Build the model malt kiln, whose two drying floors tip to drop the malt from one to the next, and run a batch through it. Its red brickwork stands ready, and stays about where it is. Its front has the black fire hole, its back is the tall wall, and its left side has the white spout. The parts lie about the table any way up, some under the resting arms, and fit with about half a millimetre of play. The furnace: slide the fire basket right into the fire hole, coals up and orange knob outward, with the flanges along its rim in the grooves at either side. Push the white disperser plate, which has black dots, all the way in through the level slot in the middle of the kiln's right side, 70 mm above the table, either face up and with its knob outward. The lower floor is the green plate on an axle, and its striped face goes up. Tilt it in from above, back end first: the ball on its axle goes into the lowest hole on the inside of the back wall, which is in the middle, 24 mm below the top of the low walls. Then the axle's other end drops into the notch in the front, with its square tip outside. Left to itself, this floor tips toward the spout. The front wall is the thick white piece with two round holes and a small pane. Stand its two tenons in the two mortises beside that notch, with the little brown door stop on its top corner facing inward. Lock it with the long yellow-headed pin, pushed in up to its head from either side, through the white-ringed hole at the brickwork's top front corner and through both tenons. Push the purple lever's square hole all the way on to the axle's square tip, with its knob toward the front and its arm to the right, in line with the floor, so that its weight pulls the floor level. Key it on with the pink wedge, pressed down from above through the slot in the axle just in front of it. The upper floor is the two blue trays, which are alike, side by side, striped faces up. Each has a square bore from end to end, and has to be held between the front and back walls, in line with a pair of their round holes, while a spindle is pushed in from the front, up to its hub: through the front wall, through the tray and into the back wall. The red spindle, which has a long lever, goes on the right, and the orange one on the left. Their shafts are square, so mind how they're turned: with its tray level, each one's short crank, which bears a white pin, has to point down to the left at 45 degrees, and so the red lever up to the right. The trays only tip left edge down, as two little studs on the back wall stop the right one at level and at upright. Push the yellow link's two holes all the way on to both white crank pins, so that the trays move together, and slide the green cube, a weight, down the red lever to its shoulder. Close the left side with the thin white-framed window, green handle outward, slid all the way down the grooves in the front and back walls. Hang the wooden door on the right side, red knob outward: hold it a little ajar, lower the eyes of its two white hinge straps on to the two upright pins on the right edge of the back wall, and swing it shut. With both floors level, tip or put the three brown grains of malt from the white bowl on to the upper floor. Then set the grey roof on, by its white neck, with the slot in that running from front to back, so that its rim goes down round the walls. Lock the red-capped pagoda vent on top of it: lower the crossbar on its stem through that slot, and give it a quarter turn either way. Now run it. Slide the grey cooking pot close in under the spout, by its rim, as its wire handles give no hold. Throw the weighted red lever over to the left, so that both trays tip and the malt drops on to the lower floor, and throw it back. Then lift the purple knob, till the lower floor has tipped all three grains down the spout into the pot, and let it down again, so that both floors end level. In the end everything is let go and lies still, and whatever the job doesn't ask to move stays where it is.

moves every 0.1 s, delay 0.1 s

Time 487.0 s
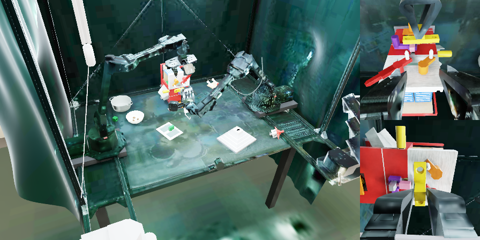C538 R503690557461499592501600501013 L501669559495597524408504462043

R500494502
R500498500
hold
hold
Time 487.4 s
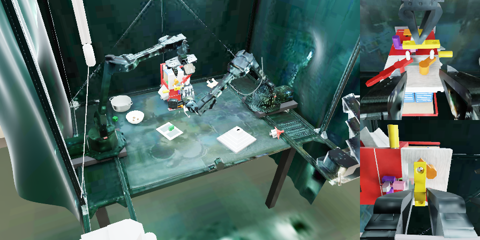C538 R504689558461499592500600501013 L501669559495597524408505462043

R501500502501501499490
R501500505502502498490
R500500506
R499500507
R499501504
R499501502
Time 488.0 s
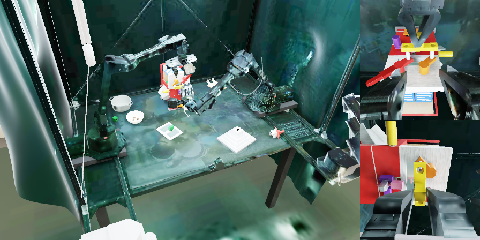C538 R504689559463498593501600503013 L501669559495597524408505462043

hold
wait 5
R500501501
R500501502
R499501503
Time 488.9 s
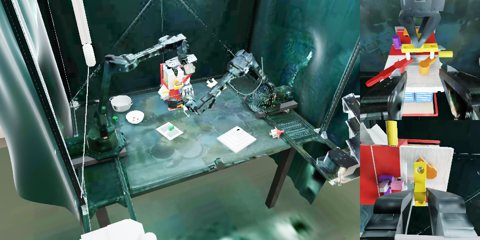C538 R503689560463498593502600503013 L501669559495597524408505462043

R499500504
R498500504
R499500504500500502490
R498499504
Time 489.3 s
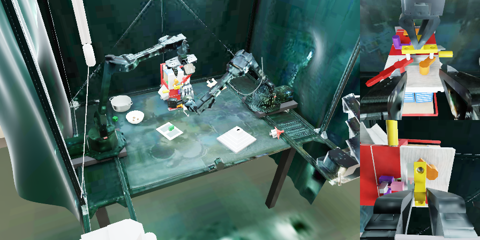C538 R503689561462498593502600503013 L501669559495597524408505462043

R498500505499500503490
R498500505
R498500506
R498500508
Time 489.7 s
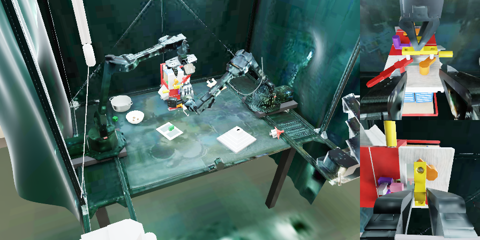C538 R503689561462497593500600503013 L501669559495597524408505462043

R497500510
R497500511
R496501511
R497501509
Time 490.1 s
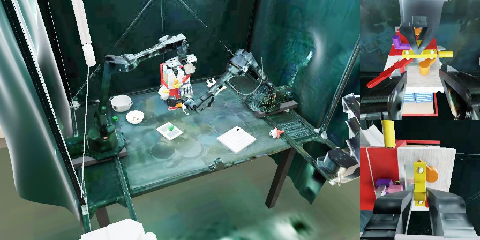C538 R502689564462497593500600503013 L501669559495597524408505462043

R498501505
R499501503
R499500502
R499500502
R499500502
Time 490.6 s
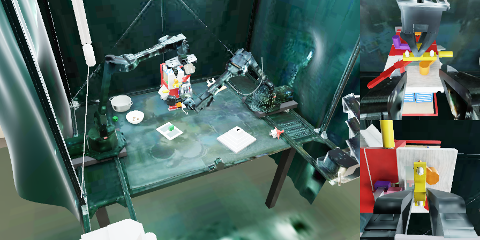C538 R501689565462497593500600503013 L501669559495597524408505462043

R500500502
hold
hold
hold
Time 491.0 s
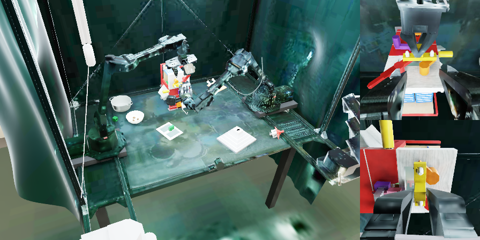C538 R501689565462497593499600502013 L501669559495597524408505462043

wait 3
R499500502
R498501504499500500490
R498501503
R498500503
R499501503
R499501503
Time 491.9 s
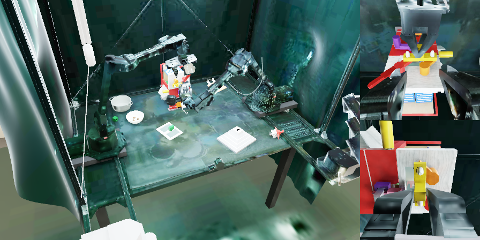C538 R501689565462498592499600501013 L501669559495597524408505462043

R499501503
R499501503
R500500500
hold
R501500499
R501499499
R502499499
R502499499
R501500498500500500532 L500501500500500501512
R501499498500500500532 L500500501500500500512
R501499497500500500525 L500500501500500500507
R501499494500499500506
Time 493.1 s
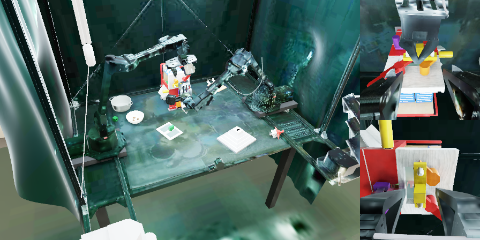C538 R501689566463498593499600501044 L501669559495597524408505462054

R501499493
R501499493
R504499486 L496502499
R507499479 L492504500500498500500
R513499474500500497500 L489504498
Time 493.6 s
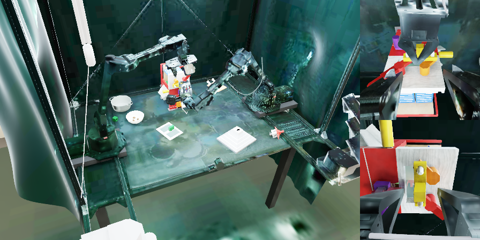C538 R502689564463498593499600501044 L501671559494597524408504462054

R516499472500501494500 L486502498499497500500
R519498484499504488500 L483503498499497500500
R520496497498506484500 L480505498499496500500
R522495505497507481500 L478507497499496499500
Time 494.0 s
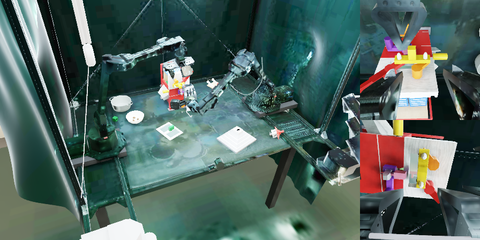C538 R509689558466504594513599501044 L496673559493597522409503459054

R524497508497507480500 L475507497499495499500
R524499508497506479500 L475508496499495500500
R524499508497505478500 L474509496498495500500
R525500507496505478500 L474510496498495500500
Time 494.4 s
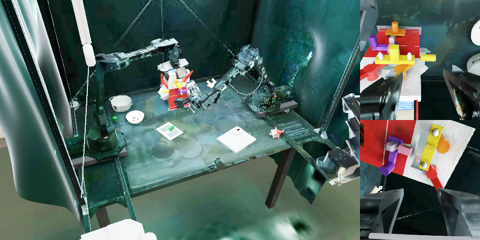C538 R517687561475515596538592496044 L489676558492598520411502455054

R526500506496504478500 L474510497498495499500
R526500505496504478500 L474510496498495499500
R526500504495503478500 L474511495498495500500
R526501503495502478500 L474512495498495500500
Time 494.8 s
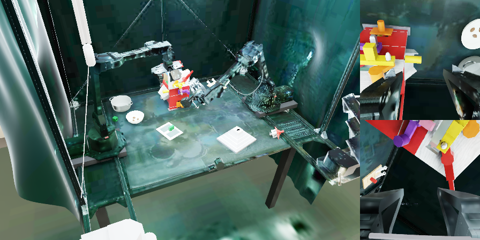C538 R526687563485525596560579488044 L480679557491598518413501451054

R526501503494502478500 L474512495498495500500
R526502502494501478500 L474512496498494499500
R527502501494500478500 L474512495498494499500
R527503501493500478500 L474513495498495500500
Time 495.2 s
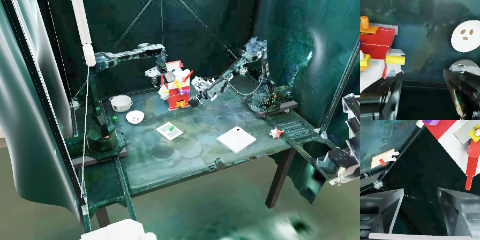C538 R535686564495535593578559482044 L472683556491598515416501446054

R527503500492499478500 L475513495498495500500
R527503499492499478500 L475514495498495500500
R527503498492499478500 L474513495498494499500
R527503498492498478500 L474514495498494499500
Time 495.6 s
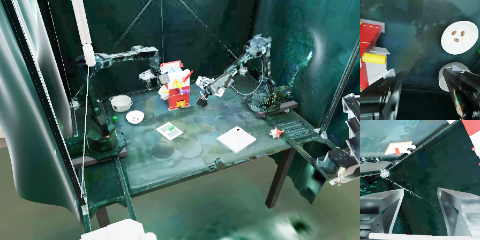C538 R545686565504545589591536478044 L463687554491599513419501441054

R527503498491497478500 L474514495498495500500
R527503498491497478500 L474514494498495500500
R527503497491496478500 L475515494497495500500
R527504496490496478500 L475515495497495500500
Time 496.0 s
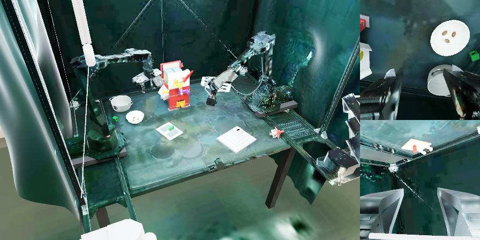C538 R554685565513553584597510478044 L455691553492599511423501436054

R528504496490496478500 L475516495497495500500
R527503495489495479500 L475515494498495499500
R528503495489495479500 L474515494498495499500
R527504495488494479500 L475515494497495499500
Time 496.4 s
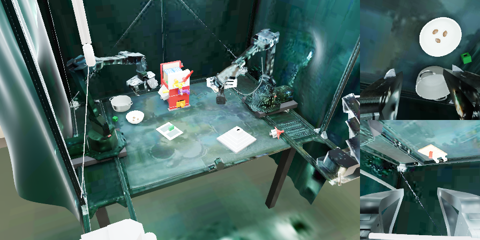C538 R563684564522560577598485484044 L447694552493599509428501431054

R527504495488494479500 L475516494497495500500
R526504495488494479500 L475516494497495500500
R526504495487494480500 L475516493497495500500
R514512506487501486500 L474516494497495499500
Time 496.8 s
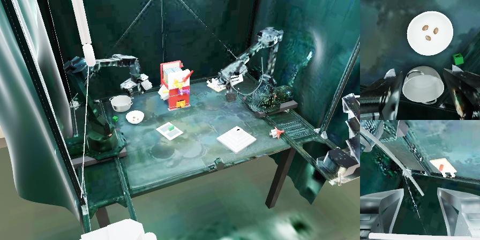C538 R572684563530566569592462495044 L438698551493600507432500427054

R501519516488507493500 L475516494497495499500
R489524526493513499500 L476515493497495500500
R483524530496515503500 L479515493498495500500
R484521525498513503500 L484513493498496500500
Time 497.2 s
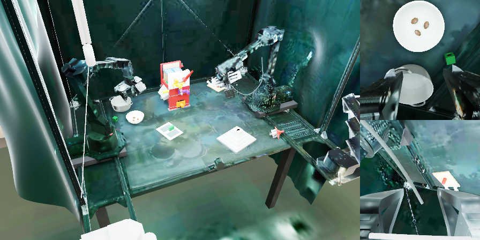C538 R570689570537573557592462489044 L430702550494600505437500423054

R485522526499513503500 L484513494498496499500
R485524529500513504500 L482513494497496499500
R486522528500512503500 L483513495497496500500
R488522530501513503500 L483513494497496500500
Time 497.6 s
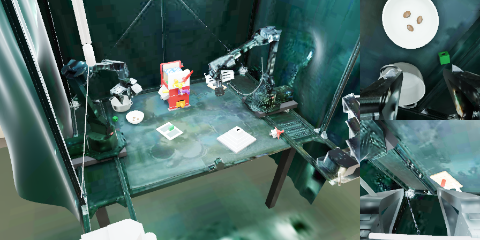C538 R564694579539577551592470475044 L425705550495600504441501420054

R488523532501514504500 L484514493497497500500
R489522532500513504500 L484513493497497500500
R491522534500513504500 L484513493497496500500
R492522535500513505500 L484514493498496499500
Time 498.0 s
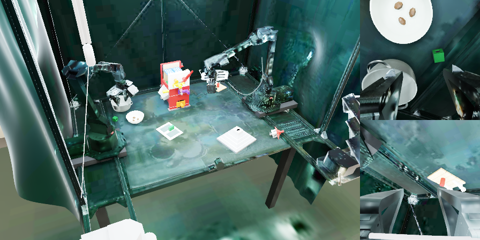C538 R560700590540580545589478460044 L419707549496600503444500417054

R493522534500512504500 L485514492497497499500
R496521536501513504500 L485514492497497499500
R497521537501513504500 L485515492497496499500
R498521537501513505500 L486515492497496500500
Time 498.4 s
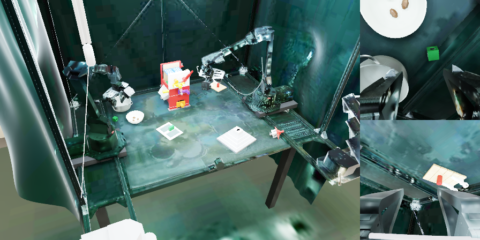C538 R558704602540583540583486446044 L414710548497600503447501415054

R501522538501513505500 L488515492497497500500
R502521539501513505500 L490516492497498500500
R504521539501513504500 L490516492497498499500
R506522538501512504500 L493516492497498499500
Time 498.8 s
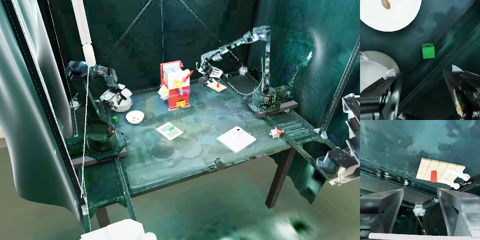C538 R559709615538585536574495433044 L410713547498600503450501414054

R507522534501511504500 L496516493497499500500
R507520529500509503500 L499515494497500500500
R507519524500508502500 L499514493496500500500
R506516517499506500500 L499512493496500500500
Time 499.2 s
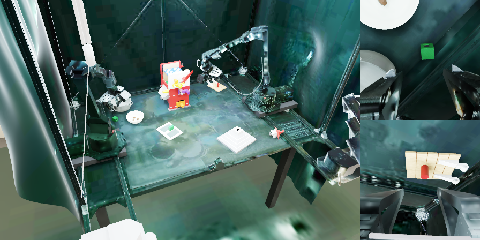C538 R560714626536587534566501425044 L409716547498600503451501413054

R506517511499503499500 L499511493497500500500
R506517507 L499511492
R506518505 L499512492497500500500
R508518504498501498500 L499511493497500500500
